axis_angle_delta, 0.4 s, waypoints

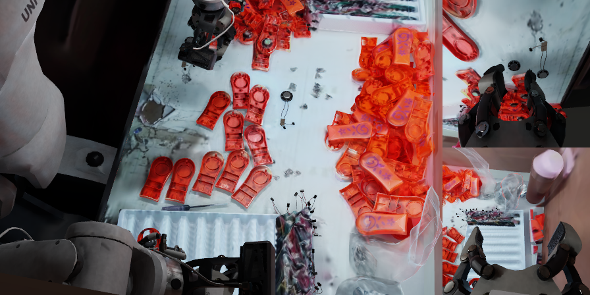R 460 -254 212, 81 11 -58, 13 -99 0, 120. L 280 323 37, -1 0 -100, -98 21 1, 33. Camera 434 -432 953, -9 49 -87, 98 17 0

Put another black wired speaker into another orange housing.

left position: 0.2 -0.1 -2.2; rotation: 0.06 -0.82 -0.56 0.2; gripper: 3.2
